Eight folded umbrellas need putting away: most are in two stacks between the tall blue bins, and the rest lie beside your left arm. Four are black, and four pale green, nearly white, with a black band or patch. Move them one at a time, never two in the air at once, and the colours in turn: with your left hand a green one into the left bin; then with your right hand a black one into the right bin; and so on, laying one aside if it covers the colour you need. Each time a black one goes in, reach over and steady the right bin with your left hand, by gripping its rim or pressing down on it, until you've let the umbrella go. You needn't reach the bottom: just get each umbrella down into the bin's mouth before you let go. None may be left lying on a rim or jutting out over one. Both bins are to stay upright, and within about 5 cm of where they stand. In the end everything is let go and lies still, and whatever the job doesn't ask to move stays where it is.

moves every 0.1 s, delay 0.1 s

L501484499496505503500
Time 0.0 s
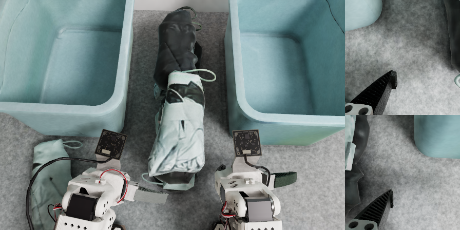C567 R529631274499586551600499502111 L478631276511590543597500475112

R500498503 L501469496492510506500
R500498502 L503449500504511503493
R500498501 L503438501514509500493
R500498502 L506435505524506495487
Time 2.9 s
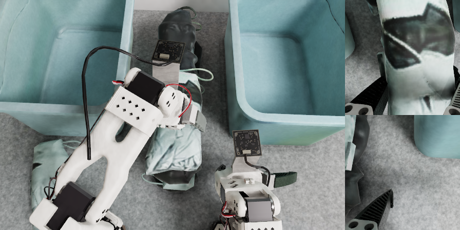C567 R529631274499586551600499502111 L500607291513598515598490482062

L498503500498500501479
L499503500499499501479
L499489500505499497490
L499475499510500493490
L500467500515500490490
L503461501518500488490
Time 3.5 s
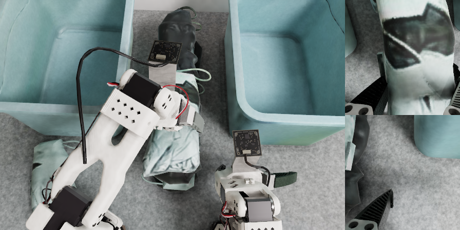C567 R529631274499586551600499502111 L499603290515597519598488482062

L503470502514500491490
L502479502510500494490
L502487501506501496490
L502489501506501496490
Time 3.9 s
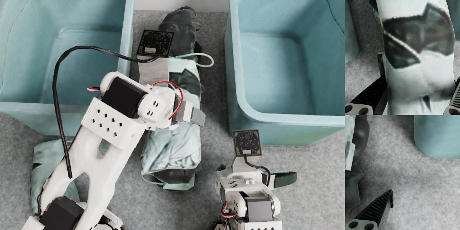C567 R529631274499586551600499502111 L499597290520594527597484481062

L502490501505500496490
L502490501505500496490
L502490502505501497490
L502490501505501497490
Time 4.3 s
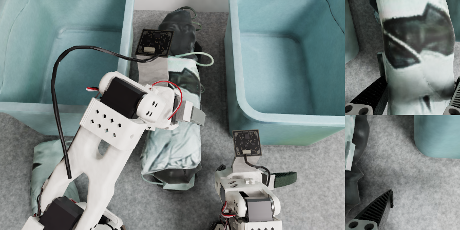C567 R529631274499586551600499502111 L499597290521594528597484482062

L501493500504500497490
L501497500
hold
hold
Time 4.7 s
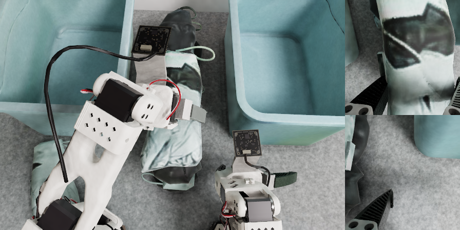C567 R529631274499586551600499502111 L499594290523592531597482481062

hold
L489491506506496498490
L477482511512490496490
L463472517520484495490
L456467520524482498490
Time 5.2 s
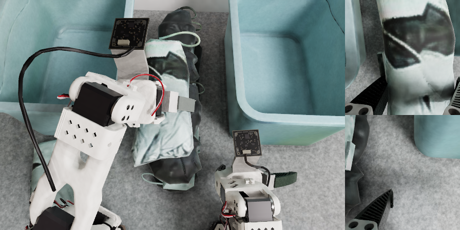C567 R529631274499586551600499502111 L491588294523585548597479491062

L450465523524480502490
L449464524522480506490
R497493499496505504500 L447475529516483511490
R494486497493510508500 L446487533510487515490
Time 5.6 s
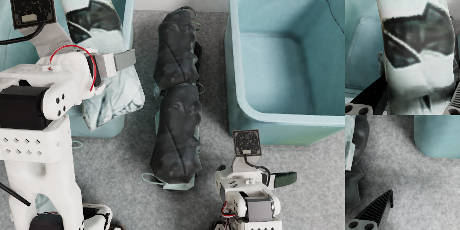C567 R528630274499588548600502499111 L469574305499567574598487512062

R486468496492510511493 L452511533500493517490
R480456492490510512493 L458527533495499517490
R476450494496499509487 L463545526486503515490
R472450496501487506491 L465553518482506514490
